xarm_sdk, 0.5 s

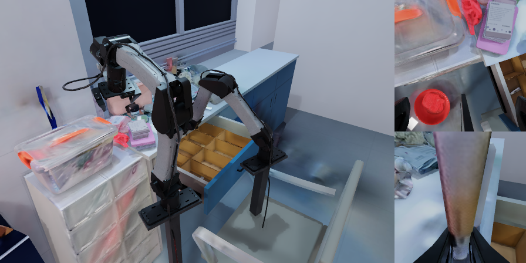R 457 -161 35, 63 -76 -16, -76 -64 3, 19. L 271 276 308, 45 -1 -89, 1 -100 2, 98. Camera -552 489 702, 70 -47 -54, -56 -83 0
right.set_servo_cartesian([457.5, -160.8, 35.3, 168.3, -80.8, -38.3])
right.set_gripper_position(165)
left.set_servo_cartesian([271.2, 276.0, 308.3, 178.7, -26.7, 1.2])
left.set_gripper_position(850)

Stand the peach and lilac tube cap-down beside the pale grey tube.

right.set_servo_cartesian([458.0, -160.4, 35.8, 169.1, -80.9, -39.2])
right.set_gripper_position(294)
left.set_servo_cartesian([271.1, 276.0, 308.4, 178.7, -26.7, 1.2])
